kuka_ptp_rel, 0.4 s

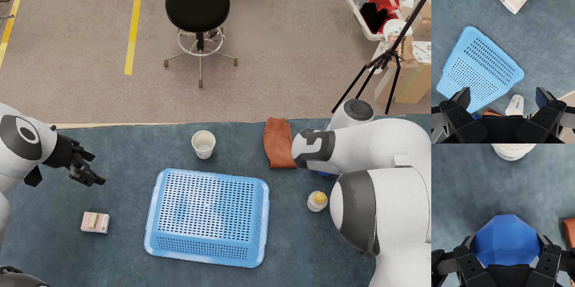R joints 7 24 -11 -134 10 157 136, 510 -297 32, 0 -1 -100, 23 97 -1, 69. L joints -16 -11 40 -139 -23 117 -135, 412 334 237, 0 -50 -86, 81 51 -30, 85. Camera 42 30 1137, 44 1 -90, 0 -100 -1

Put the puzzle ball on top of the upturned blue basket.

R: PTP_REL {A1 0.06, A2 -0.29, A3 -0.12, A4 0.06, A5 -0.19, A6 -0.43, A7 -0.32}
R: GRIP(29.3)
L: GRIP(84.9)
